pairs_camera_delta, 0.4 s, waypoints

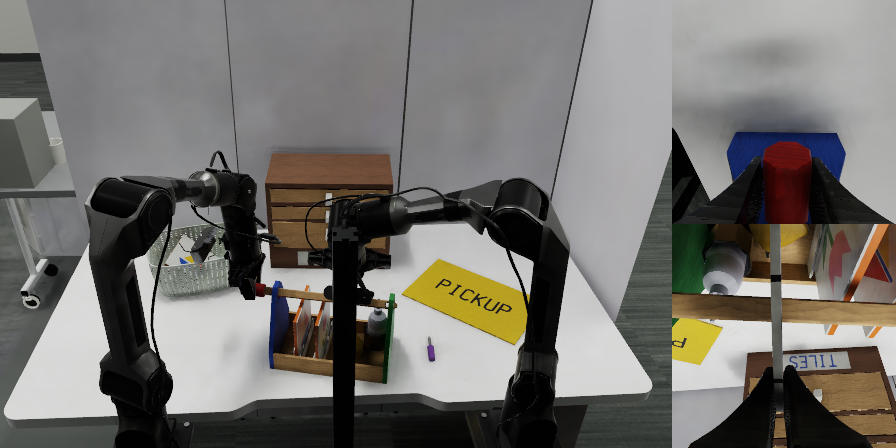R 26 95 1124, 4 44 90, -100 -5 7, 4. L -163 124 1165, 7 84 53, 17 -54 83, 25. Camera 870, 0 -84 -54

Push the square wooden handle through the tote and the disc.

R: position x=+0 y=+0 z=+0 rotation rx=+0.0 ry=+0.0 rz=+0.1 grip=-4 | L: position x=+1 y=+0 z=+1 rotation rx=-0.3 ry=+0.2 rz=+0.2 grip=-25
